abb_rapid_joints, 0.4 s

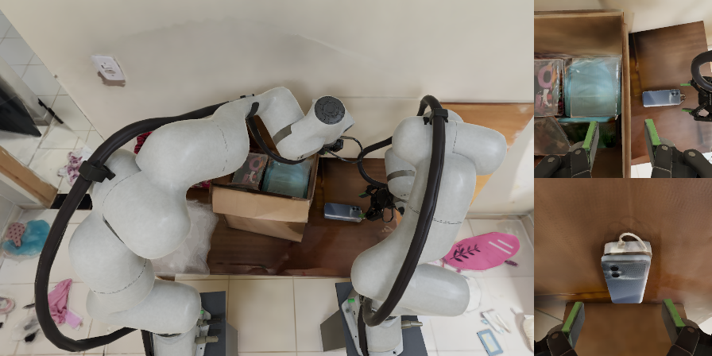R joints -18 39 -5 -134 75 142 10, 397 -384 82, 14 54 -83, -98 21 -3, 87. L joints -12 12 -40 -115 30 137 -54, 448 -168 449, 34 -7 -94, -23 -97 -1, 55. Camera -136 18 1304, 50 -2 -87, -7 -100 -2
T_ROB_R: MoveAbsJ [-17.5,39.1,-4.8,-133.7,74.5,141.5,9.9], vmax, fine, tool0;
T_ROB_R: g_MoveTo 86.8;
T_ROB_L: MoveAbsJ [-11.6,11.6,-39.7,-115.0,29.9,136.8,-54.2], vmax, fine, tool0;
T_ROB_L: g_MoveTo 54.6;

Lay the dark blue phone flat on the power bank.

T_ROB_R: MoveAbsJ [-17.4,37.9,-5.4,-134.7,72.0,140.2,12.5], vmax, fine, tool0;
T_ROB_R: g_MoveTo 87.3;
T_ROB_L: MoveAbsJ [-11.1,10.1,-40.2,-115.1,27.3,135.6,-52.9], vmax, fine, tool0;
